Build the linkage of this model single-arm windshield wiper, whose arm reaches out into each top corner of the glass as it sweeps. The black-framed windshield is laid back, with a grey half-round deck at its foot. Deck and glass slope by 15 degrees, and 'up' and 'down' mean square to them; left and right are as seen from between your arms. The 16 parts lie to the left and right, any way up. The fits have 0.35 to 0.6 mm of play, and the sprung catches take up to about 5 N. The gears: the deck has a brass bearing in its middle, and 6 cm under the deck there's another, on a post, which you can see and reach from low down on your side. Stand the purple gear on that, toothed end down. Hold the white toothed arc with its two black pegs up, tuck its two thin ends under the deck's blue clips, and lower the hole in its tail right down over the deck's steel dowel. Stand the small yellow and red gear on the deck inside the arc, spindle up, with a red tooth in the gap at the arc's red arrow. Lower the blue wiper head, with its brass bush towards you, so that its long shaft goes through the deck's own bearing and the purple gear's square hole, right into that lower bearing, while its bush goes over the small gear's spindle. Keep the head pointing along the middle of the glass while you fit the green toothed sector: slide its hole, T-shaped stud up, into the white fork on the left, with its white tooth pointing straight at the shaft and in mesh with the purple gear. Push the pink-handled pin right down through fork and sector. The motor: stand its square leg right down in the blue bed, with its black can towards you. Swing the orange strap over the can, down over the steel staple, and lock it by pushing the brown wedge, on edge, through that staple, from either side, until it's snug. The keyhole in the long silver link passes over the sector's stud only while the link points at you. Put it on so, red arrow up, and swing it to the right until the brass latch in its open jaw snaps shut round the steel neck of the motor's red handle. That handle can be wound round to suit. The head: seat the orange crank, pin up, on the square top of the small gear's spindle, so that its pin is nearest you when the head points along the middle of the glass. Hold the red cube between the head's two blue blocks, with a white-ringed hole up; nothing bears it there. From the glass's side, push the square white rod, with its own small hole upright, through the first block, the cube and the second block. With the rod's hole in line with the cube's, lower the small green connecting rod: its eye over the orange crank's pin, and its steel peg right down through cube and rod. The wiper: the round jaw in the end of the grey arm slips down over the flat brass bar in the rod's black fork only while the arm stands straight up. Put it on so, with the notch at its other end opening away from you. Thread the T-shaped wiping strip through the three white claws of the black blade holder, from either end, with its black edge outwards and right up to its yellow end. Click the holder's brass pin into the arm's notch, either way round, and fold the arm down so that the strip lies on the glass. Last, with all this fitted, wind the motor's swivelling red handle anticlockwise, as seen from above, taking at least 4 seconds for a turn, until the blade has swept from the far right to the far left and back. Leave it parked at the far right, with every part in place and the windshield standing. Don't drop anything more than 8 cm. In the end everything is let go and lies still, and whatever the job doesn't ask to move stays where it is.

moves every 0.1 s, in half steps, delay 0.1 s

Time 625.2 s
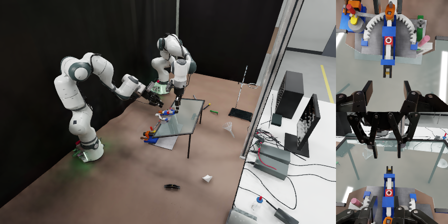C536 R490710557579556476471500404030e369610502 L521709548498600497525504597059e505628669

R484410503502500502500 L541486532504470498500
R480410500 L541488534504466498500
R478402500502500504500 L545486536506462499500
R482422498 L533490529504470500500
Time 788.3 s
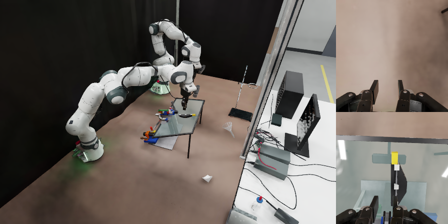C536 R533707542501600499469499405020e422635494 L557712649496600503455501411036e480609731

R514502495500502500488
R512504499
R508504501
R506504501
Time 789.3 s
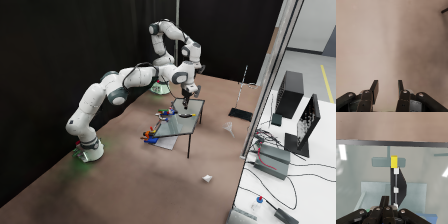C536 R535707541500600499469499405000e423637495 L557712649496600503455501411036e480609731

R502506498
R502510496
R504514496
R506516497
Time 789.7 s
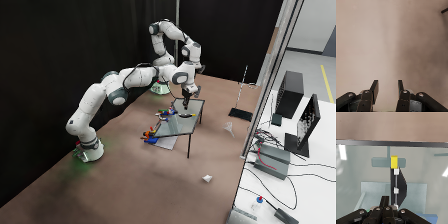C536 R535708541500600499468499405000e424637495 L557712649496600503455501411036e480609731

R506518497
R508518499
R510518499
R512518499
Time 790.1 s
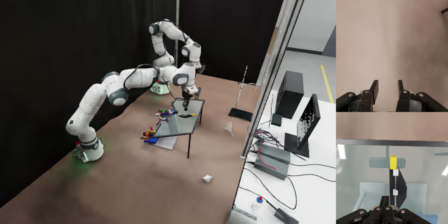C536 R535710541499600499468499405000e425638495 L557712649496600503455501411036e480609731

R512518497
R512520497
R512520497
R512520495499498494500
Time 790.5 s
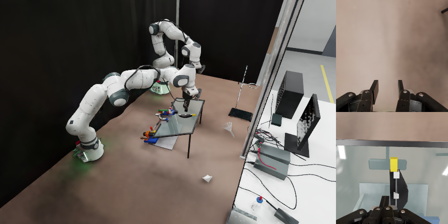C536 R536713541499600499468499405000e425639495 L557712649496600503455501411036e480609731

R510514497499498494500
R507508495496498496500
R503504494496498496500
R502502496496498496500
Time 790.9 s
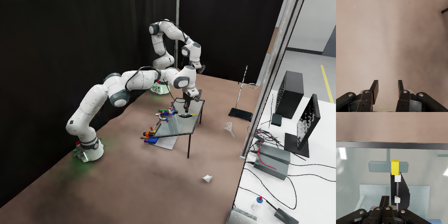C536 R537715541499600500468500405000e426640494 L557712649496600503455501411036e480609731

R503502494496498496500
R503502494496498496500
R503502494
R500502496
R498502496
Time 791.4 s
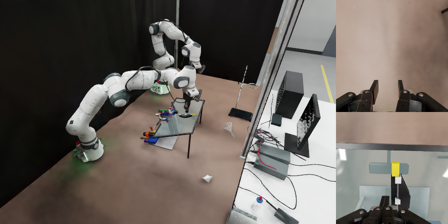C536 R537715541500600499469499405000e426640495 L557712649496600503455501411036e480609731

R496498496
R496496496
R496494496
R496494496
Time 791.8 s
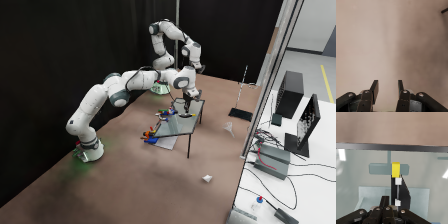C536 R537715541501600499469499405000e426640495 L557712649496600503455501411036e480609731

R496496496
R496500496
hold
hold
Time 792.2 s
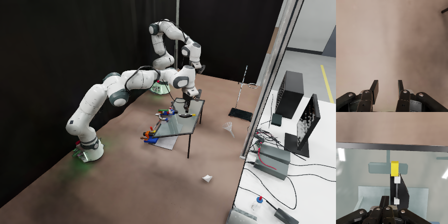C536 R537715540501600498469499405000e425639494 L557712649496600503455501411036e480609731

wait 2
R500500504
R500498504
R500498504
R500498504
R500498504
hold
R512486495497500492534
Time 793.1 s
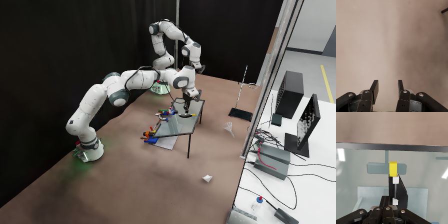C536 R537715540501600498469498405000e425639494 L557712649496600503455501411036e480609731

R525472486494500483534
R534468477490500479533
R535472469488500477521
R531480469488502481509
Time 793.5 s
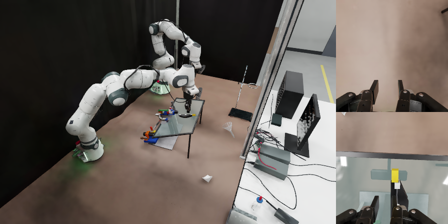C536 R541711539509600497470500405030e424638494 L557712649496600503455501411036e480609731

R518490476491502487500
R516496477493504489500
R516498479493504489500
R518498480493504489500
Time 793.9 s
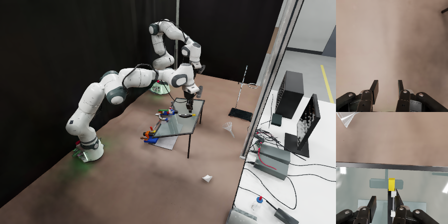C536 R544709536516599494470499405034e422636494 L557712649496600503455501411036e480609731

R518498480491502489500
R518496480491502489500
R516496479493502489500
R512496483493504491500
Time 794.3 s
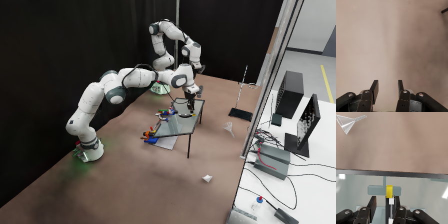C536 R547709535520598492470498405034e422635494 L557712649496600503455501411036e480609731

R507498487495504493500
R503498490496504496500
R503500492
R503500492
